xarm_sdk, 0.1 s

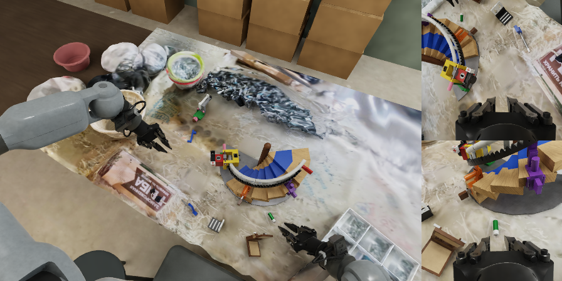R 434 -177 45, 35 62 -70, 79 -59 -13, 28. L 471 297 167, 15 -49 -86, -70 56 -45, 22. Camera 135 -39 949, 47 23 -85, 44 -90 0
right.set_servo_cartesian([433.8, -177.3, 44.7, -169.3, -44.4, 45.8])
right.set_gripper_position(264)
left.set_servo_cartesian([471.3, 296.6, 167.1, -152.5, -14.8, -136.6])
left.set_gripper_position(211)

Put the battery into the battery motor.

right.set_servo_cartesian([432.8, -176.0, 44.6, -169.2, -44.4, 45.7])
right.set_gripper_position(270)
left.set_servo_cartesian([471.3, 296.8, 167.3, -152.5, -15.0, -136.5])
left.set_gripper_position(216)
